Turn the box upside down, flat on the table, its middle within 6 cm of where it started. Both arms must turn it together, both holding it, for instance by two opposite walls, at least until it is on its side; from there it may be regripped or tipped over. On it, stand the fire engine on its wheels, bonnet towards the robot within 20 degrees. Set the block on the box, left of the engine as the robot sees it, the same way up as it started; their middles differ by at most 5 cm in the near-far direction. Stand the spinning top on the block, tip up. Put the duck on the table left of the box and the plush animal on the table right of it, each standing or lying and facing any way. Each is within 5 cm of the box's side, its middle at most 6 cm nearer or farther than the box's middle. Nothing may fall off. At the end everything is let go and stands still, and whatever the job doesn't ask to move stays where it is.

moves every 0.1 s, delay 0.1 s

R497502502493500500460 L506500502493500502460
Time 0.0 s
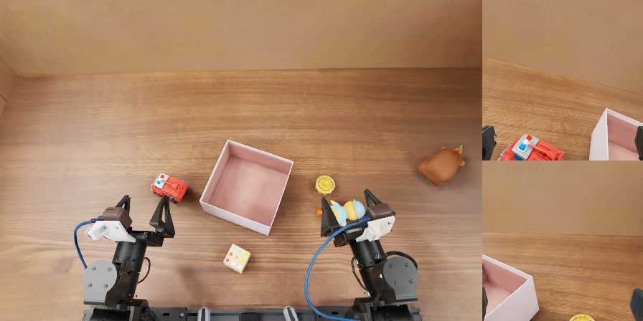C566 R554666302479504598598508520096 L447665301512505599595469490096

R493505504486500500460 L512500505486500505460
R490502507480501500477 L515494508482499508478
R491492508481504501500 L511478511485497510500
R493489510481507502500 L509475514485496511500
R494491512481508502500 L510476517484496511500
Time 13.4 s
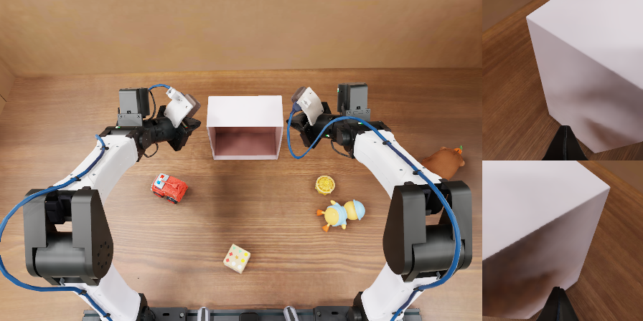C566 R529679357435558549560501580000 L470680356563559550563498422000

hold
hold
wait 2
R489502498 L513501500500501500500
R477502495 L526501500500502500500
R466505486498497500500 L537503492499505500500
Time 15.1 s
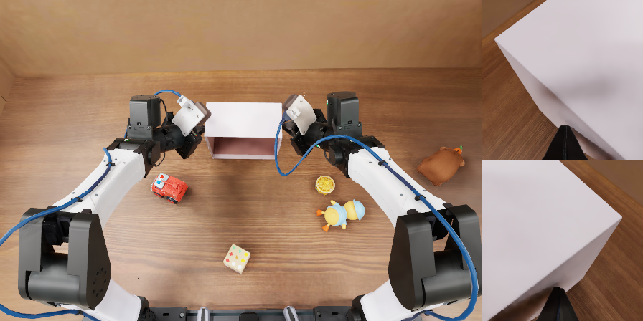C566 R525676347442559556564491576000 L475678347557560556565509425000

R473518439491489507500 L533513440493512491500
R475524440491489506500 L532518441492512491500
R477528441491489506500 L531523441493512491500
R478530441491490506500 L530525441492512491500
R479536442490490506500 L529531442492512491500
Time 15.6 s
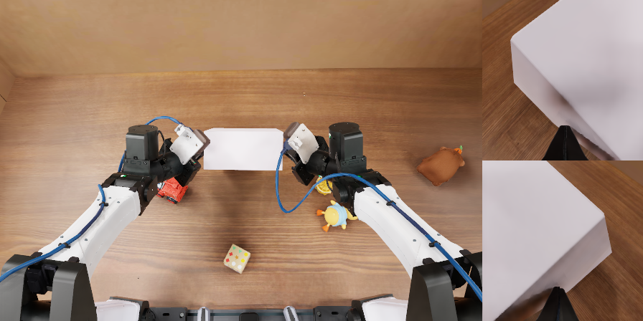C566 R525679331441557557564490576000 L474681331556560557566510426000

R481540444490491506500 L527535443492511491500
R482542446490491505500 L526537444491511491500
R483545449490491505500 L525541447490511491500
R484543453491491506500 L524541451491511491500
R484537459491491506500 L523535457492511491500
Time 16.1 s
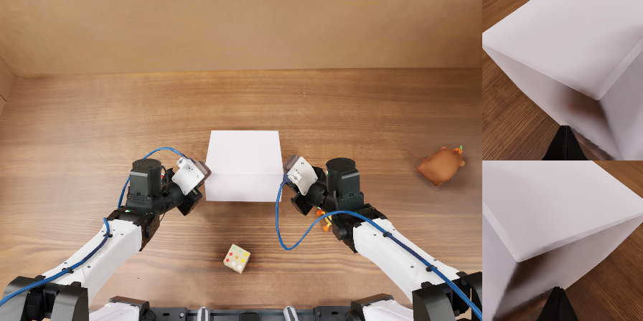C566 R525691318441557557565491576000 L475693319556559558567509426000

R485538462491491505500 L522536459491511492500
R485540464491491505500 L520538462491510492500
R486539465490491505500 L520537463490510492500
R486535468489491504500 L519534465489510493500
R487523474490492504500 L517523471490509493500
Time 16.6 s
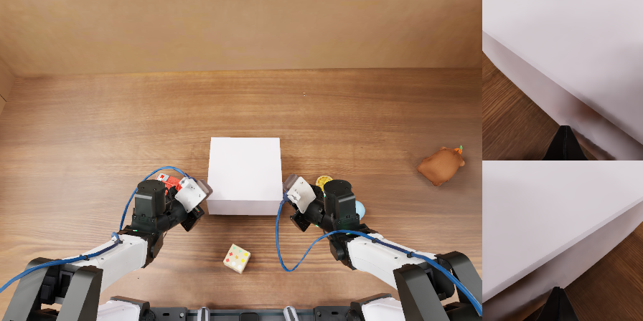C566 R525702313441557557565492576000 L475703313557559558566509426000

R489515478491492505500 L515516475491509493500
R497508483493493505500 L507509480492508492500
R506506487493495505500 L499507483492506492500
R514498491493495504500 L490499478493506494500
R520488498496496503500 L482490475495504496500
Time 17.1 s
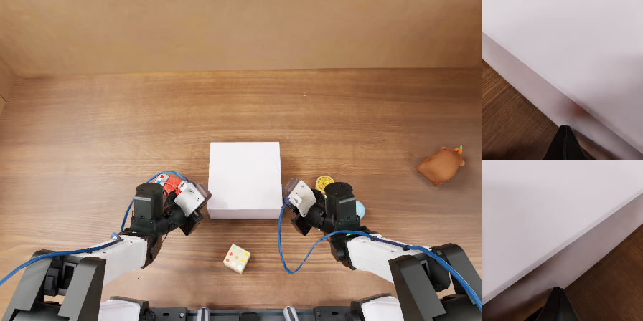C566 R527705310439560551564499577000 L474705309561560551564500423000

R518475507498499501500 L486477475496502500500
R514469510498502500500 L494474473493501503500
R516473510494507497500 L504474474490498507500
R521479512491511495500 L507476477489495510500
R527488514489515493500 L511484475485490512500
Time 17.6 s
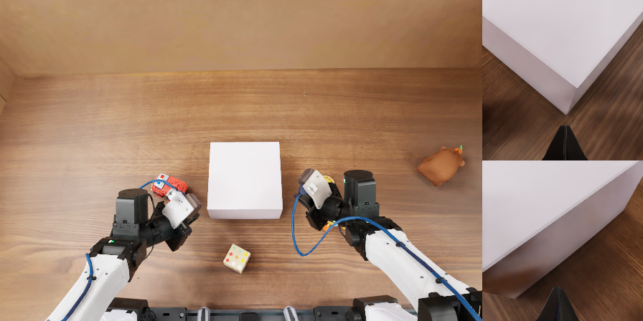C566 R534694311442566548567505574000 L472694296559569542562494422000

R531493516489518492500 L510490475483486514500
R533500515488520491500 L511495476483482515500
R533505514487520490500 L511497478483479516500
R533512513486521489540 L514504481484477516540
R533518511484521489540 L516508484485476516540
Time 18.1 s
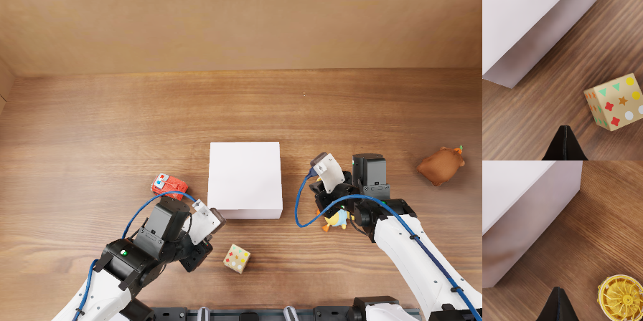C566 R544691317460578548581505558016 L482688281542586529568491427016

R525517507488516492540 L507510493489479512540
R523516506489515493540 L506514496491479512540
R520516504489514493532 L508514496492482512534
R520517505489514493512 L512515493492485512514
R516515503491511495500 L505513496494487509500
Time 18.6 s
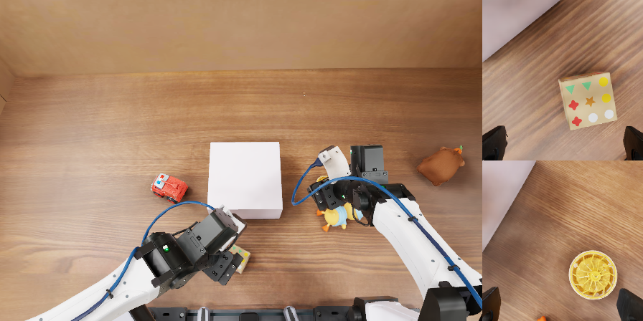C566 R551694319476587544590503544079 L489692275524595520579493439082

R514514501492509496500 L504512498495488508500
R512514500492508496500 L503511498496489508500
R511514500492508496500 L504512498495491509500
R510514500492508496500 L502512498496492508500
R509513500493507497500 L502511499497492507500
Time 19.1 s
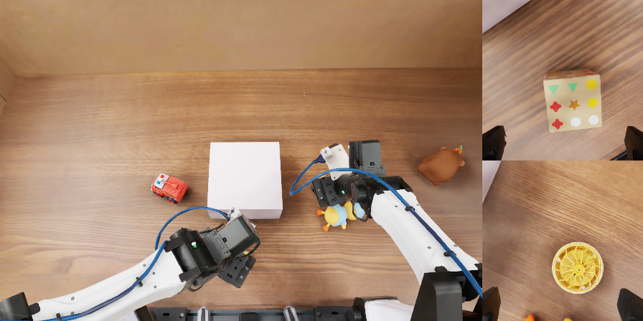C566 R554696320483590541593501537079 L492694274516597517584495446082

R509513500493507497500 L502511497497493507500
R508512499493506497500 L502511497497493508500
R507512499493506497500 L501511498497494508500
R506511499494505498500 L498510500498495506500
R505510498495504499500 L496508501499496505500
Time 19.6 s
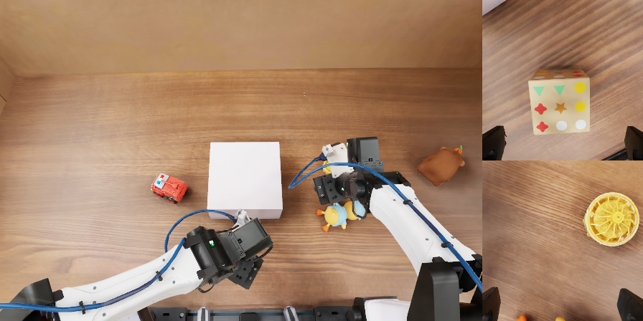C566 R556697321487591538595500532079 L495696272512598514587497450082

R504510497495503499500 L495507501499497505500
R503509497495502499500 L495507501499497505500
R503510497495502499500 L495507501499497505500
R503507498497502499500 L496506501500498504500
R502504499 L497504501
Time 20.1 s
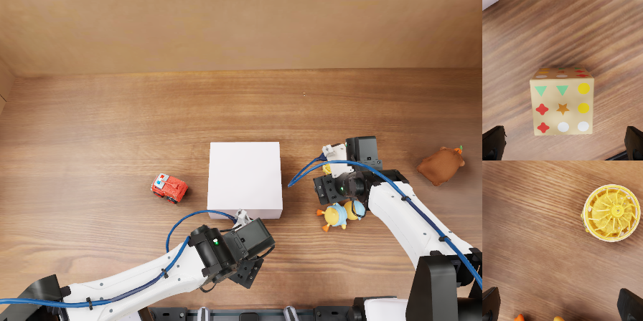C566 R556699320489593535595500530079 L494697273508599513588499452082

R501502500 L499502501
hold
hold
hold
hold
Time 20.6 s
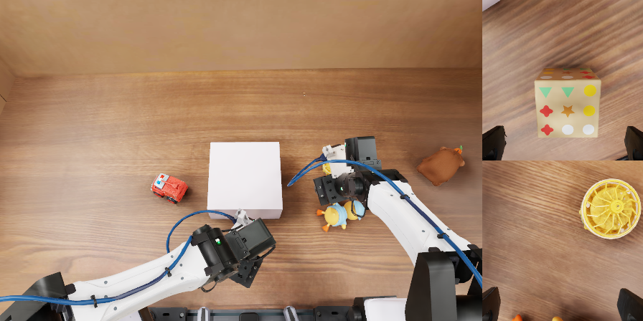C566 R557700320489593535596500529079 L493697273507599514588500452082

R505496508 L502510501
R511492516 L504520503
R515491525502499501500 L502529503
R518493529503498501500 L495536500498500503500
R513501529500497501500 L489536497497500504500
R507507528498496501500 L489533496497500504500
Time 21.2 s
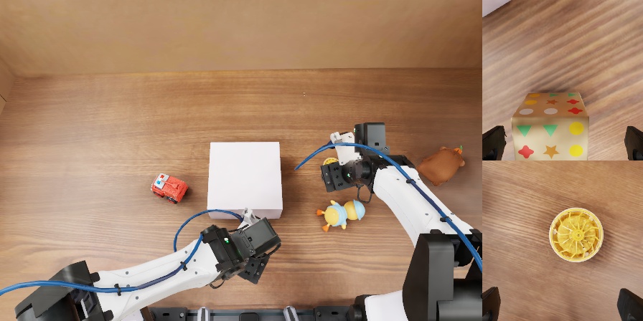C566 R563698330491593536596499527079 L498705276510598516588499453082

R501516521498496501500 L488523496498500503500
R498523514499497501500 L488515495498500503500
R496526510500497502500 L488510495498500503500
R495527509 L489509496498500503500
R494525506 L489509496498500503500
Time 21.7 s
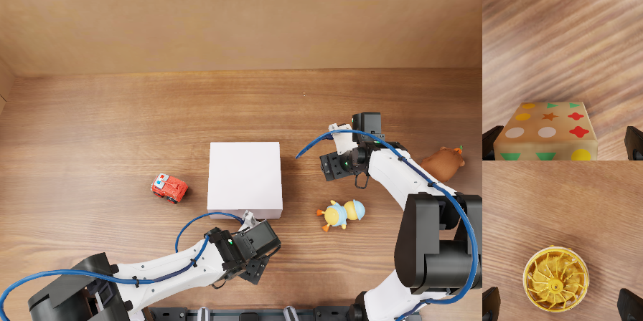C566 R563706338491593535596499528079 L498709275509598515588499453082

R494523504 L489509496498500503500
R495515500 L490508497498500502460
R495508498 L494505498499500501460
R496503498 L497503499500501500460
R496503498 L498502499500501500460
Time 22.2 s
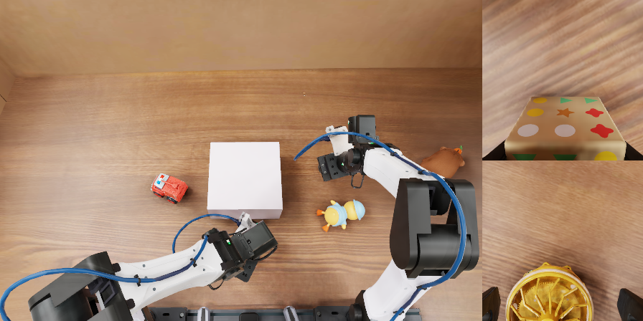C566 R563711340491593534596499528079 L495711275507599514588500453049

R496503498 L498502499500501500460
R495503498 L498502499499500500460
R496503497500498501460 L498487498
R497504496500499501460 L497472496
R498505495499499500460 L499458497
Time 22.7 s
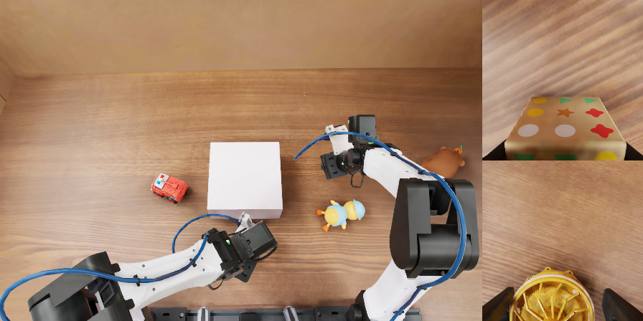C566 R563711341489593536596500529051 L492710273502599511588503453049

R499505494498499500460 L511445503503500494490
R499505494498499500460 L519448507505500491490
R499505494498499500460 L517448505505500492490
R499505494 L512448502503500494490
R499505494 L512453502504500493490
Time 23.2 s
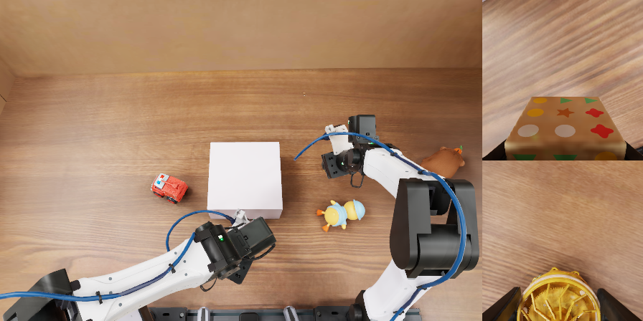C566 R563711341489593536596500529051 L490695272500600510588505452049

R500490491 L515465505505499492490
R501475488 L512477503504499493490
R501475490 L510483502503499495490
R503462499504500500490 L509484502503499495490
R504456502505501500490 L509484502503499495490
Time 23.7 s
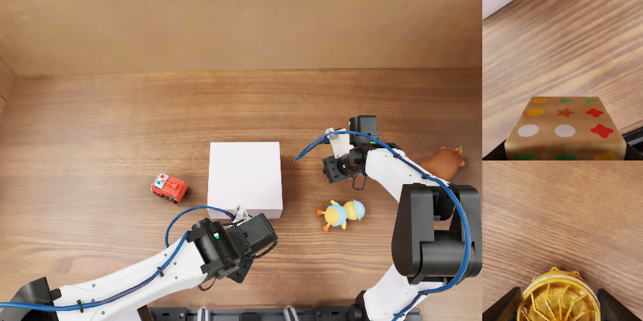C566 R562708335489595529595502530051 L492690272503599512588503452049

R504451504506501500490 L509484502503499495490
R503455512509500499490 L508486503502500495490
R503458514509500499490 L505491502502500497490
R504462511507501500490 L502496501
R504462510507501500490
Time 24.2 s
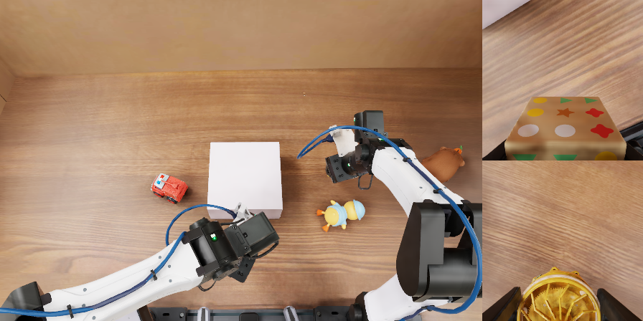C566 R562700332488595528595503531051 L494686273507599514588500453049

R504462512508501500490
R505464512509501500490
R505466512508501500490
R505467510507501499490
R505467511507501499490
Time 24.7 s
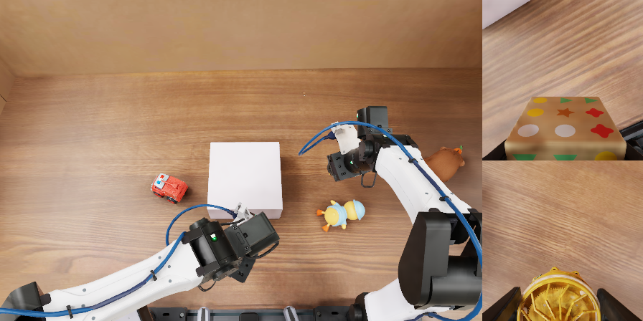C566 R562695331488595528595503531051 L494686273507599514588500453049

R506467511508501499490
R506470511508502499490
R506473511508502500490
R506475511507502500490
R506476511507502500490
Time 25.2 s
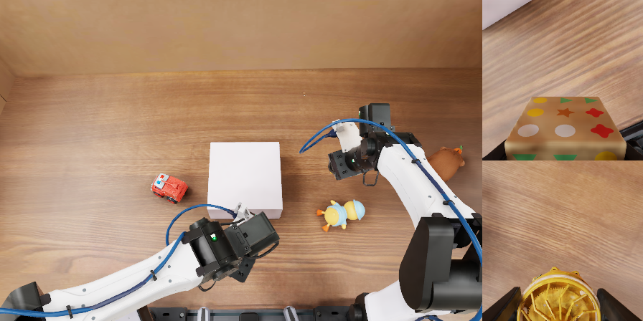C566 R562693331488595529595502531051 L494686273507599514588500453049

R505476511507502500490
R505476511507502500490
R504480509506501500490
R502488505504501500490
R501497501
hold
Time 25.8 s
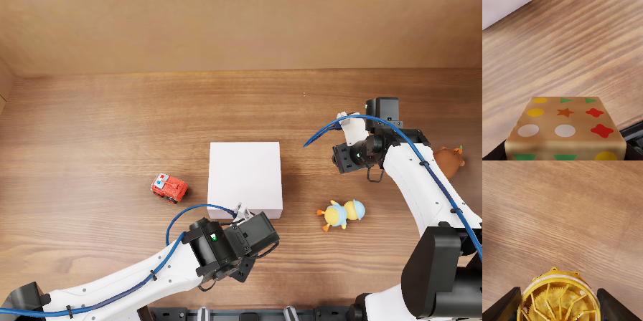C566 R563687334489593535595500530051 L494686273507599514588500453049

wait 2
L498497511499507501490
L497494523499513501490
L497493535499521501490
L496495537498526502490
L495496537497530502490
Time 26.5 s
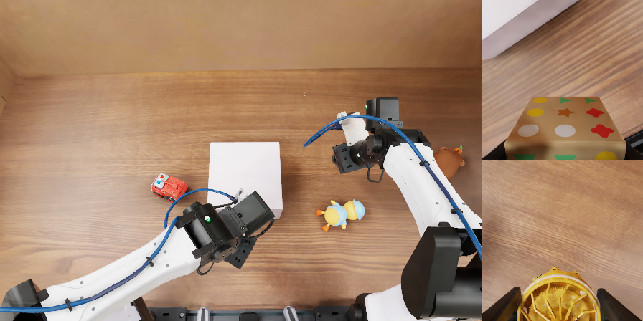C566 R563687334489593535595500530051 L493682283509599515582501443049

L496495536498532500490
L497496536499533499490
L498496536499534499490
L498497536499534500490
L499497537499533499490
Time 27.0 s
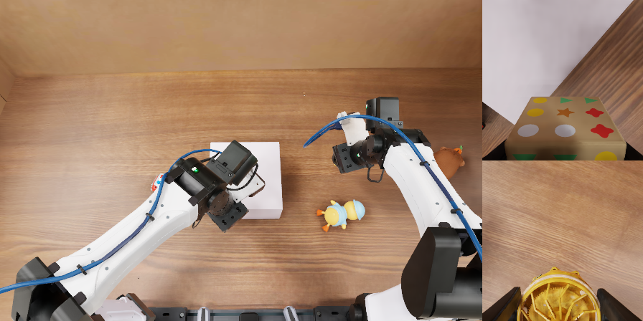C566 R563686334489593535595500530051 L490678301512598513558503419049

L498500537499533499490
L499501538499533499490
L498508538497532499490
L499513538497532499490
L499523532495531499490
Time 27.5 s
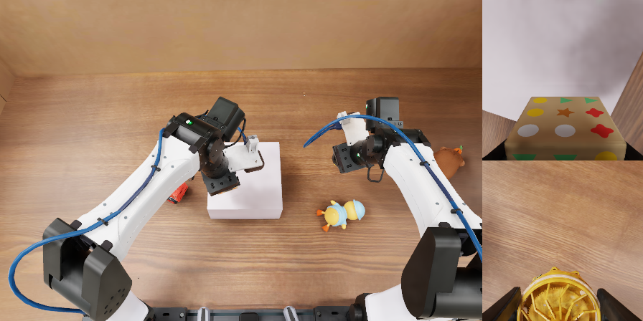C566 R563686334489593535595500530051 L488677318514599508527504404049

L499530526494531499490
L501532514495523498490
L502532505496515497490
L503524499497508497490
L501524493495505497490
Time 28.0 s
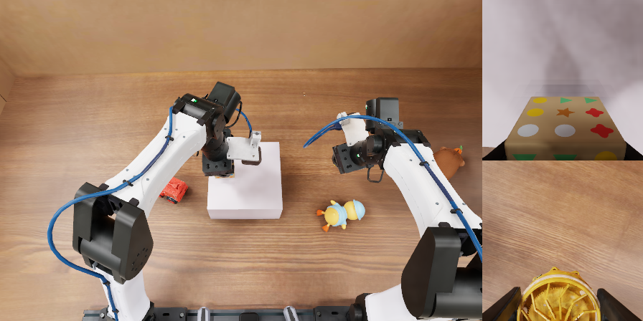C566 R563687334489593535595500530051 L489683327515599505502505400049

L499523490493503498490
L499521491493502498490
L499518492493501498490
L499518492493500499490
R488496498499499500490 L498518492493500499490
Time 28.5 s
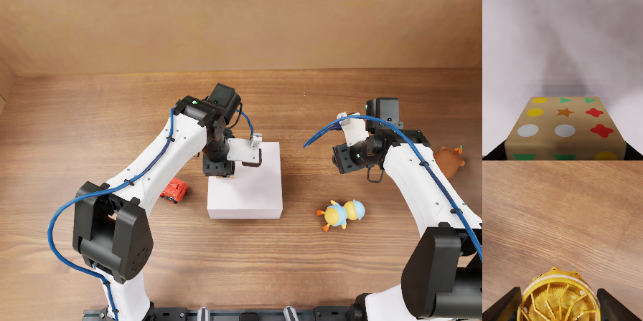C566 R563687334489593535595500530051 L489685326515599504500504400049

R477493495499497500490 L498518492493500499490
R467489493500497499490 L498517493494500499528
R460485493501496499490 L500511495496500499528
R459484491500497499490 L498494497498501499522
R460484491500498498490 L496480498
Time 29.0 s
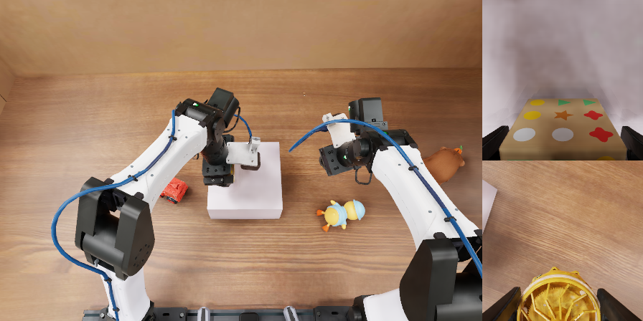C566 R551684331485593533593502536051 L488689325516599498500498400075

R462483495501498498490 L494470501
R462478498502498499490 L490462508506501496500
R461475500503499499490 L483461509508502493500
R461475500504499499490 L478460506508503492500
R460476499504499499490 L472465504508505491500
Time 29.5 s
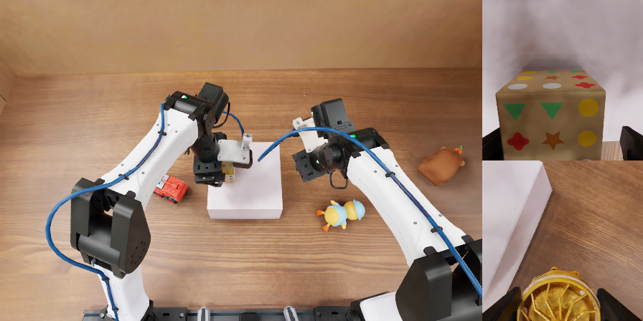C566 R534679326483594531591502542051 L481683324518598494500494400075

R461477498503499499490 L469475501507507490500
R461478499503499499490 L467486497505508491500
R460481500503498499490 L466496494502509492500
R459486499501498498490 L468500494502510492500
R460490498500498497490 L470501495502510492500
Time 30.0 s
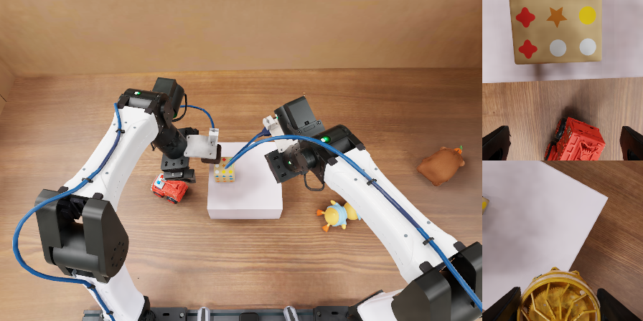C566 R518671323480593532588502547051 L466682325529596494495495400075

R459492498500499497490 L470504495502510492515
R459492499501499498490 L471507495502510491515
R471495501 L482505495501508494507
R474498501501500498490 L485507495500508494500
R475500501 L486509495499507494500
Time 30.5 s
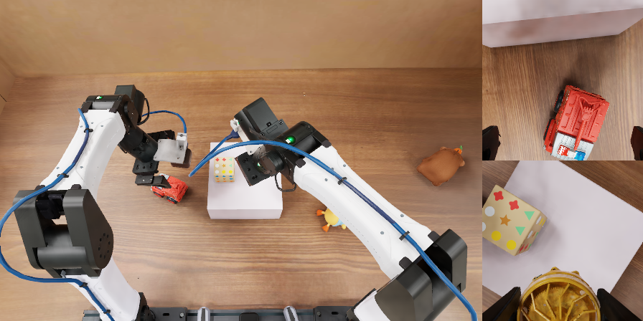C566 R505668321479593531586502551051 L454685324537593493487498401090

R472500501501499497490 L485511494499506494500
R479501501500499497490 L488508495499504496500
R483501502 L492506495500504497500
R484501503 L494504496500504497500
R483502502501499498490 L493505497500503497500
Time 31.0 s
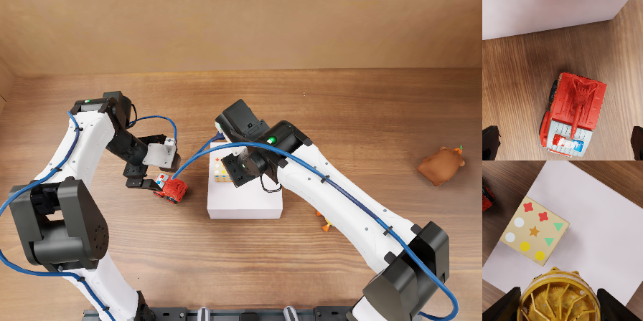C566 R497667320479593530585502552051 L449688323541591491483498402090

R484503501501499497490 L493505497500503497500
R485503502501499497490 L494504497500502498500
R485503502501499497490 L494504497500502498500
R486503502 L494504497
R487503502 L495504498499502498500
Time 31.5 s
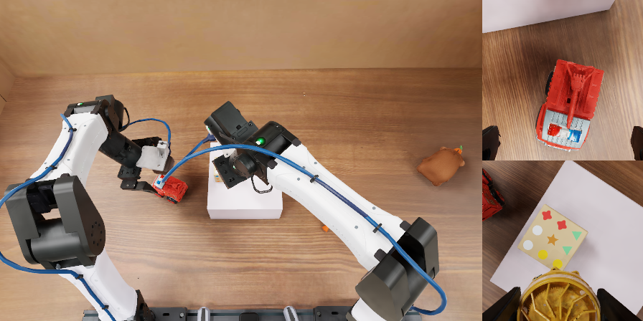C566 R493668319479593530584502553051 L445690323543590491481499402090

R490502502 L498503498
R492502503
R494502503 L501498499
R494503503 L501498499
R494503503 L501498499
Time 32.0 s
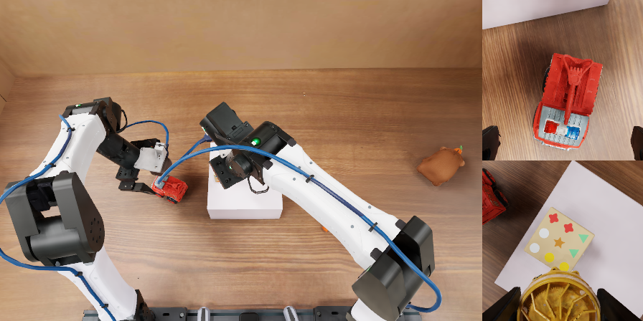C566 R492668319479593530585502553051 L445691323544589490480499402090

R494503503 L500498499
R495503502
R498501502
hold
hold
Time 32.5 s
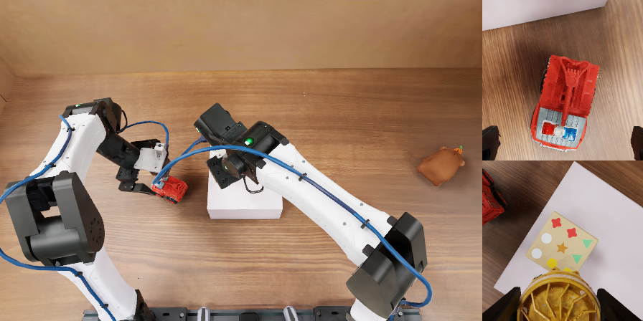C566 R491668320481593531585500553051 L445691322544589489479498402090

hold
L500499501
L500499501
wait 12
R493503510 L505509499501501500500
R486506520 L509520496501503500500
R486515522 L515530492
R492522517 L519534486496502499500
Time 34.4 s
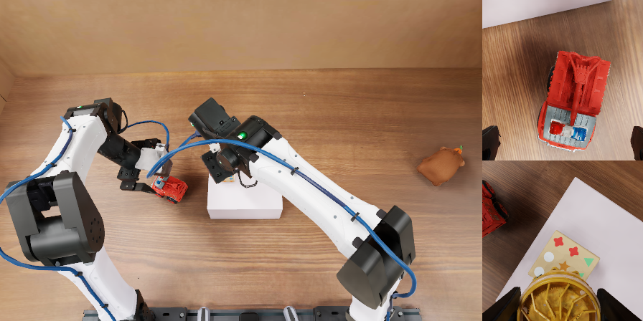C566 R487670324481593531585500553051 L446695323544590492479502402090

R496515510 L520532487496501499500
R499506506 L517530487495500499500
R502503504 L512522487494499500500
R502505504 L508516487494499500500
R502506503 L506512489495499500500
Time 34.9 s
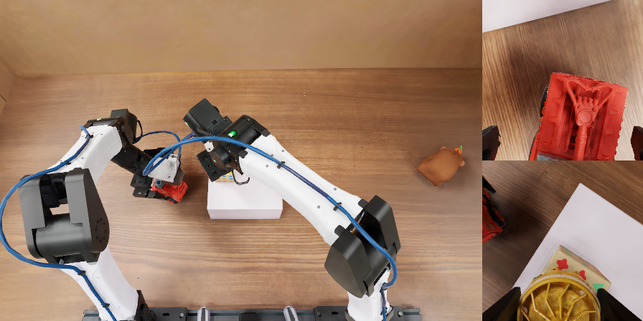C566 R485674326481593531585500553051 L450702322544589492477502403090

R504506502 L505511490495500500500
R505507501 L505510490495500500490
R505507501 L505510490496500500490
R505507501 L503509491496500500482
R505507501 L502506495497500500487
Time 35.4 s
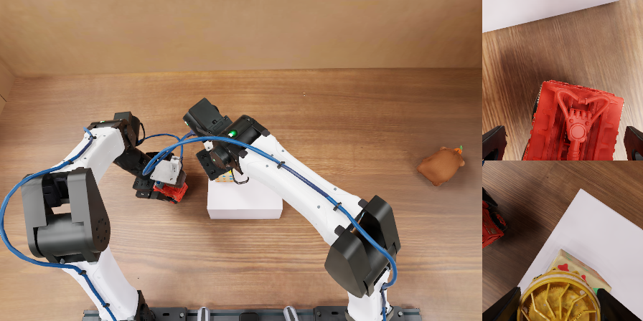C566 R484673327480593532585500553051 L451704320544589489477499403074

R505508500499499499530 L500504498499500500483
R504506499499500499530 L500502499500500500489
R503502499499500500524 L500501499500500500484
L500500500500500500488
R503489496 L500500500500500500460
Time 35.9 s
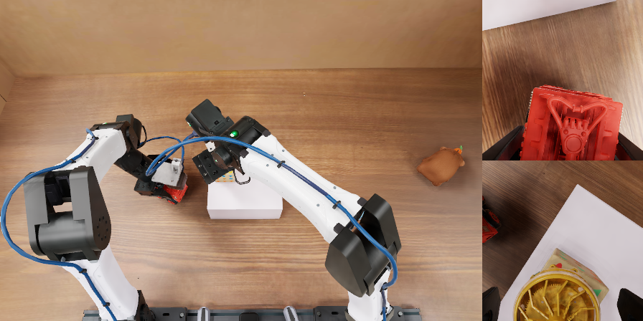C566 R486676327481593531584499554079 L451705320544589488478498403054

R505478492 L499501500500500500460
R508467489501504502500 L496485499499497501460
R507455491504508506500 L493468498498494503490
R513449490506515510500 L496457493498487506490
R520451488506521512500 L498447499503481509490
